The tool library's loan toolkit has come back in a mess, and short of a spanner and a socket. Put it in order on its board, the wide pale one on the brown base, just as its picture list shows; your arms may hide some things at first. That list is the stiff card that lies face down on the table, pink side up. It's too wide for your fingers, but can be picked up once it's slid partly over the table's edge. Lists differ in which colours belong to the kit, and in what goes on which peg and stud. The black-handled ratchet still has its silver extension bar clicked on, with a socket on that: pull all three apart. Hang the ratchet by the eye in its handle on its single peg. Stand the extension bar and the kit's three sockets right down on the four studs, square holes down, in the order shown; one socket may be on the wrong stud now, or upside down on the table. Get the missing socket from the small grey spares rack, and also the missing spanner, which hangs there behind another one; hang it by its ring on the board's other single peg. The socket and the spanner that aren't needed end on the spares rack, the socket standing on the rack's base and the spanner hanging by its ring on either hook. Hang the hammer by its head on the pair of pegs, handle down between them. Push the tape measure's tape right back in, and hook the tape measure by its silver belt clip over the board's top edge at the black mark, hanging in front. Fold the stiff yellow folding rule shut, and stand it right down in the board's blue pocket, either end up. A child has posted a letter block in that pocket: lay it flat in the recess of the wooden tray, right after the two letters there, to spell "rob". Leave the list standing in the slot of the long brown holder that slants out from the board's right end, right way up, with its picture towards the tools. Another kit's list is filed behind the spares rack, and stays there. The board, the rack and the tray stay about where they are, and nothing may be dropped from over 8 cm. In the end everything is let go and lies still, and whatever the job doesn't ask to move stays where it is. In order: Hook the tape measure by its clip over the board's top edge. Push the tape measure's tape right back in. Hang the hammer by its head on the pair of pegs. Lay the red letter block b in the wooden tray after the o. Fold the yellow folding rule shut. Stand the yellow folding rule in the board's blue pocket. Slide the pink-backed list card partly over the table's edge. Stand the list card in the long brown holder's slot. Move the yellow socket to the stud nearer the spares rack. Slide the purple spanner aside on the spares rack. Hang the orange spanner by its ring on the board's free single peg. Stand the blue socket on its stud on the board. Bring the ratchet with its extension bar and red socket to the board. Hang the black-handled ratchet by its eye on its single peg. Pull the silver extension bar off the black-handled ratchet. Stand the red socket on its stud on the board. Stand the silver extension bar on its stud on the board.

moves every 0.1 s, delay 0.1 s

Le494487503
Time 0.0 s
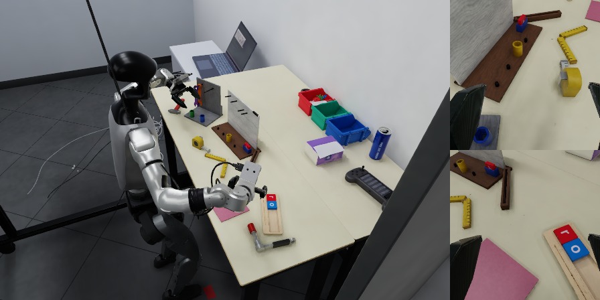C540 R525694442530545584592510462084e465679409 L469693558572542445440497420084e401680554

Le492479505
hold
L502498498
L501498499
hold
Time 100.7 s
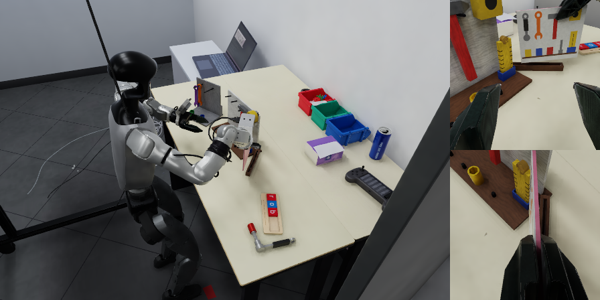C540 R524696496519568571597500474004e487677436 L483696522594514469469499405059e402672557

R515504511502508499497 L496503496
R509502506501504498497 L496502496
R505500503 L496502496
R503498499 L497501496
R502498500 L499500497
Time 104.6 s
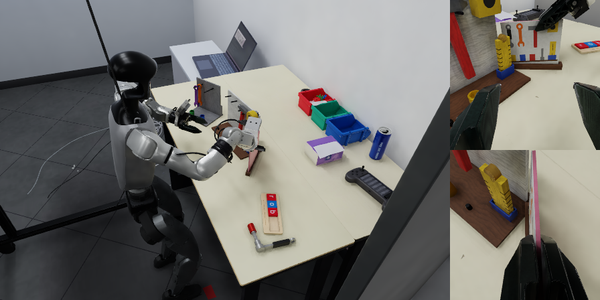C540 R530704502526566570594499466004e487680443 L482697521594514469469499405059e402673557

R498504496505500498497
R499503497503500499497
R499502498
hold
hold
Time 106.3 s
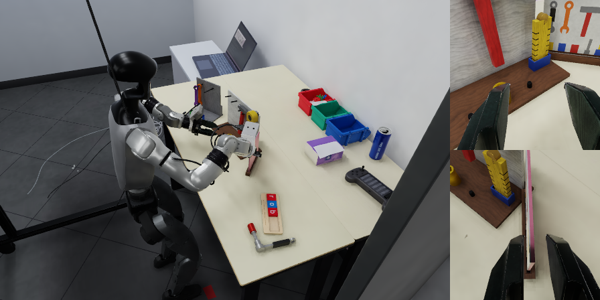C540 R528701487528565571593500464017e482681430 L498708529596528498497501400041e415684554

R505502445499506502500 L519525522496475525500
R508504441500507501505 L513521517495477524500
R509504440500508500505 L509518514494479523500
R512505437500511500506 L503512511496486515500
R513505436500512499500 L501506507498493508500
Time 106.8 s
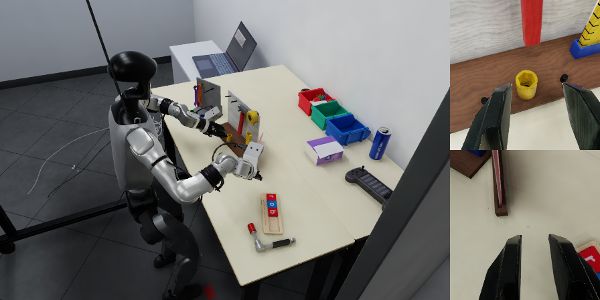C540 R529706461532569565588503453023e475680417 L505715534579557522527499404041e429687551

R516506436500515499505 L499502505500497502500
R517507434499517498500 L501499502
R520508434499521497506 L502498501
R520510433499525497505 L502498501
R520511437500529496507 L501498501
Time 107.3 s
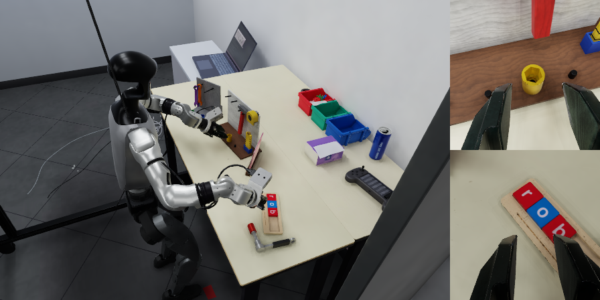C540 R535710437546569556575503434030e469679411 L504716535578559523529500404041e430687550

R519513441500531497505 L501498501
R515513449500530497500 L501498501
R512512452499528498500
R507511460499522499500
R504510464499519500500
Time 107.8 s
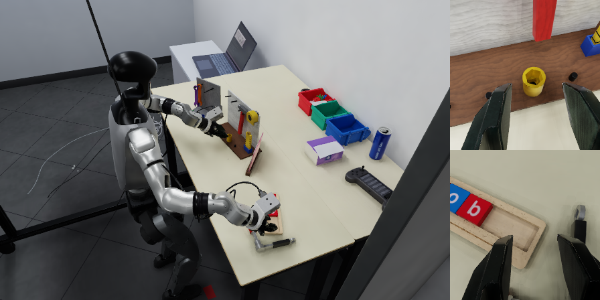C540 R542716413568567530539502408035e467681411 L504716536578558524530500404041e431687550

R502507473498513500500
R502505479498510500500
R501502487498505500500
R501501493
R500500496
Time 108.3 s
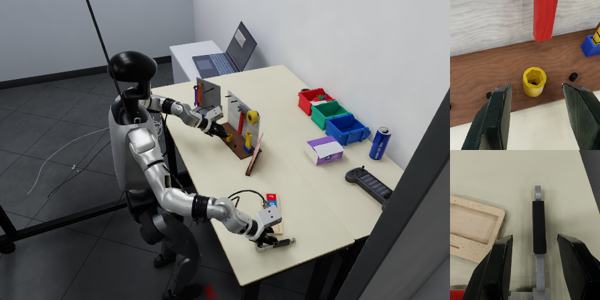C540 R542719406571568521527501404035e468682412 L504716536578558524530500404041e431687550

R500500497
R500499497
R500499497
R500500498
R500500498
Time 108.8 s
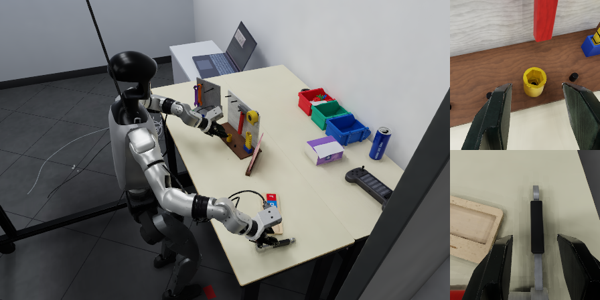C540 R542718406571568520527501404035e468682412 L504716536578558524530500405041e431687550

hold
hold
L503505501
L507509502
L510515503
L512517504
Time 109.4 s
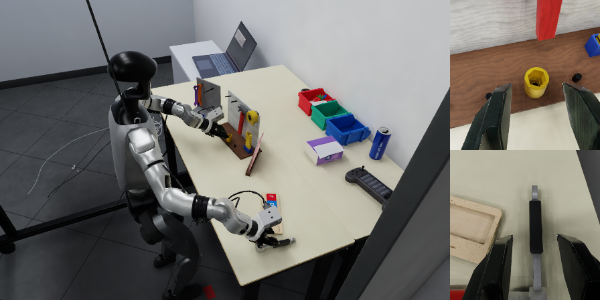C540 R542718406571568520527500404035e468682412 L505718536577559524530499405041e431687549

L511515504
L509512504
L505507502
L502504501
L501501499501502500460
